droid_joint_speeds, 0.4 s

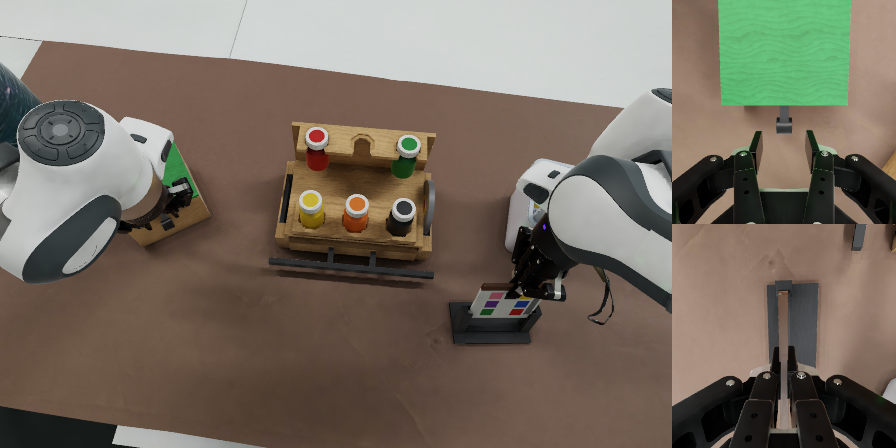R joints 11 -5 4 -130 14 111 -86, 409 -238 129, -30 14 -94, 95 12 -28, 7. L joints -14 -18 -1 -148 16 140 -60, 457 345 128, 20 15 -97, 59 -81 0, 44. Camera 181 24 777, 42 4 -91, 13 -99 1

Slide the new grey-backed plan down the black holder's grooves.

[-0.02, 0.00, 0.02, -0.01, 0.00, 0.02, 0.00, 1.00, 0.00, 0.00, 0.00, 0.00, 0.00, 0.00, 0.00, 0.50]
